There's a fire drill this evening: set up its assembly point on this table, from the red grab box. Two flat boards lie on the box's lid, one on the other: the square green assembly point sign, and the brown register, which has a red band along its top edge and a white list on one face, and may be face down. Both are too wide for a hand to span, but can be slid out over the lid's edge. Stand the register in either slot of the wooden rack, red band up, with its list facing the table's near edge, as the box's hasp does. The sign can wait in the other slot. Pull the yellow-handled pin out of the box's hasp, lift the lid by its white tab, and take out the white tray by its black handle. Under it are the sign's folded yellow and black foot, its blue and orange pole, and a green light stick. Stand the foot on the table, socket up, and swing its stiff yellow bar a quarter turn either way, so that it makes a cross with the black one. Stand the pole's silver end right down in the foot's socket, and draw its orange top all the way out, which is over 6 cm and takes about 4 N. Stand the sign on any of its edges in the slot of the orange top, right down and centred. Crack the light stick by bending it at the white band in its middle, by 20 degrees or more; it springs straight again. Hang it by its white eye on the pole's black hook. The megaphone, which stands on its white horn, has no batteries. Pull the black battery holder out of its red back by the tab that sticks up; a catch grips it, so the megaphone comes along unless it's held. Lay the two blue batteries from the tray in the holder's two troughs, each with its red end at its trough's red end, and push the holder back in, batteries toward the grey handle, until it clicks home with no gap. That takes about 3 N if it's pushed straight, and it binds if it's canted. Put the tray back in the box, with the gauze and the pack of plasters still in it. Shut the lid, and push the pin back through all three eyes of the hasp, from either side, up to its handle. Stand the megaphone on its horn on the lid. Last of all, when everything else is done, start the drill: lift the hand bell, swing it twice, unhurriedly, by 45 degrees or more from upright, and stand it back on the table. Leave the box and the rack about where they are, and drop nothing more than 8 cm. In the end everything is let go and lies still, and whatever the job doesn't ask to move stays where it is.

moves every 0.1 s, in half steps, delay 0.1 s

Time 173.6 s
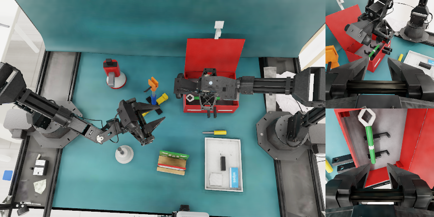C570 R551716350523596516505482598034 L502687318587524543544501410033

R528562500456492501500 L513486509
R506558494476494502500 L508484505
R497544492490496501500 L506484506
R496522496 L507484508
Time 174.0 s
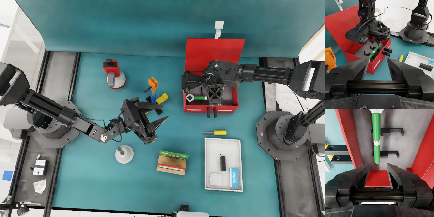C570 R555724350523597498503501600034 L503687318587524543544502410033

R494510498 L507484508
R494504498 L505488508
R492502499 L502492504
R494502498 L500494502
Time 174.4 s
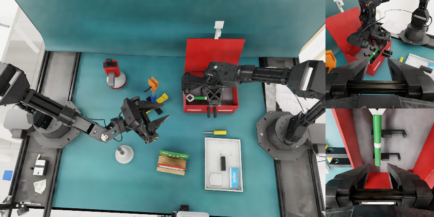C570 R555725350523597498503501600034 L504685319587523544545501411033

R494502498 L500496502
R494502498
R494502498 L500496500
R494500500
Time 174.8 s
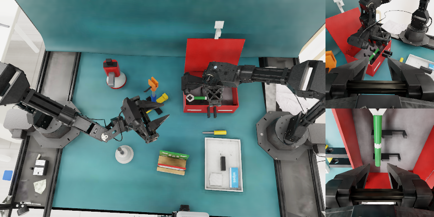C570 R555726350523597498502502600034 L504685319587523544545500411033

R494500498
R496498500
R496498500
R496498500
R496498500
R496498500
R496498500
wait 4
R498524498
R498548496
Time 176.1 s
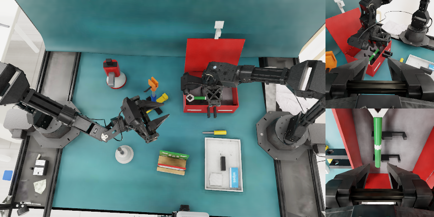C570 R554726350523597498501502600034 L504685319587522544545500411033

R500552494
R508544493
R510526495
R512514497
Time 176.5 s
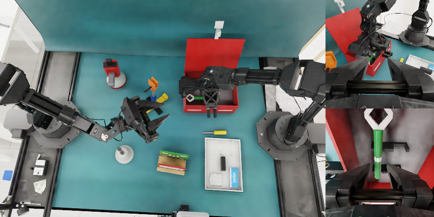C570 R553733350522598499500501600034 L504685319587522544545500411033

R512508499
R512506497
R514508497500502496466
R514506497500502496466
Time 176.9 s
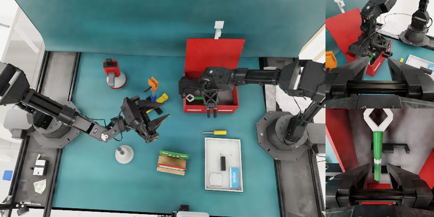C570 R553734350522598499500501600020 L504685319587522544545500411033

R510504497500502498481
R508504497500502498490
R504504500500500500490
R504502498500500500490
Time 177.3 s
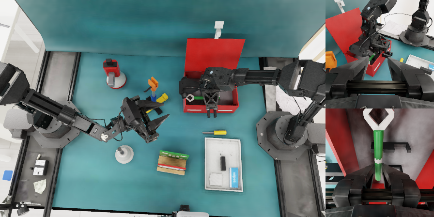C570 R553734349522597499501501600011 L504685319587522544545500411033

R504502500
R504502498
R504502498
R504504498
hold
R504502498
R504504498
R504502498
R504504498
R504502498
R506504500
R504504498
R504502498
R502466500502500500490
R502428504502500504490
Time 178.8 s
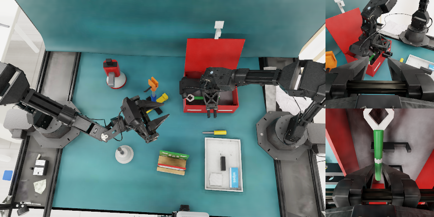C570 R554733349523597499501501600011 L504685319587522544545500411033

R496384500495498512490
R488358497486494523490
R469386490471488540490
R453424481458484553490
